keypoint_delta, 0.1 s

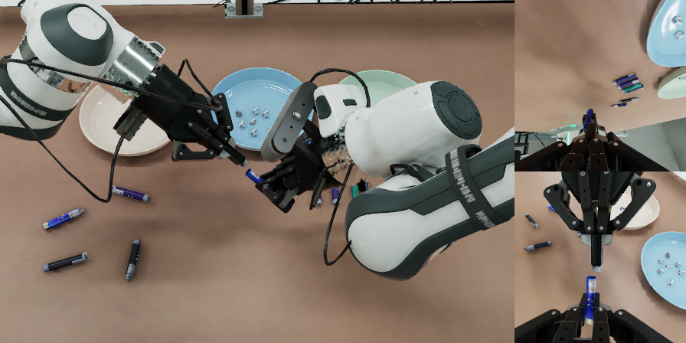R 20 737 469, -56 79 25, 41 0 91, 13. L -27 709 498, 74 59 -32, 49 -13 86, 2. Camera 854, 1 83 55, 100 -1 0

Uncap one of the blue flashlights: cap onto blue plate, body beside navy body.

R515505506511505509502506485 L480477514494505499499503506
